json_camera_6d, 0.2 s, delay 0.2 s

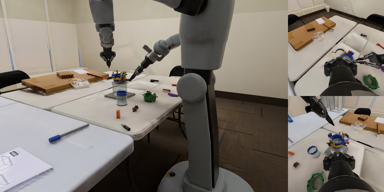R -94 -109 1247, -70 69 18, -4 -29 96, 12. L -226 -188 1197, -9 60 80, 98 -7 16, 0. Camera 371, 0 -96 -29
{"right": {"position": [-0.094, -0.109, 1.247], "rotation": [-0.714, -0.661, -0.232, -0.041, -0.291, 0.956], "gripper": 0.012}, "left": {"position": [-0.226, -0.188, 1.197], "rotation": [-0.156, -0.800, 0.579, 0.984, -0.075, 0.162], "gripper": 0.000}}

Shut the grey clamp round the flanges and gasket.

{"right": {"position": [-0.094, -0.109, 1.247], "rotation": [-0.714, -0.661, -0.232, -0.041, -0.291, 0.956], "gripper": 0.000}, "left": {"position": [-0.247, -0.182, 1.213], "rotation": [-0.114, -0.812, 0.573, 0.991, -0.050, 0.125], "gripper": 0.000}}
